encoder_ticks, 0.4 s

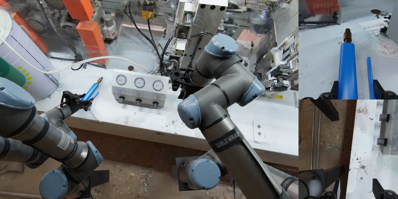R joints -63 -62 -114 -96 105 -56, 281 -230 317, -15 22 -96, 98 -11 -18, 53. L joints -50 -114 -157 19 42 66, 455 256 34, 64 -43 -64, -56 -83 0, 56. Camera 39 -81 994, 37 -2 -93, -7 -100 0
1334,1341,753,953,3246,1409,53,1483,751,259,2265,2529,2799,56

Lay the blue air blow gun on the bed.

1334,1341,753,953,3246,1409,53,1464,713,271,2313,2534,2770,87
